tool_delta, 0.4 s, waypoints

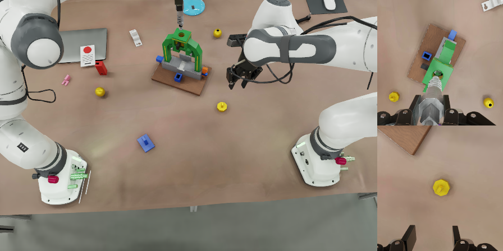R 183 853 556, -17 97 -16, 94 21 27, 50. L -40 651 768, 0 100 -1, -5 1 100, 31. Camera 1057, -1 91 41, 100 1 0

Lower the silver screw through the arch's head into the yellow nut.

R501499499500500500499 L499502521500499498469
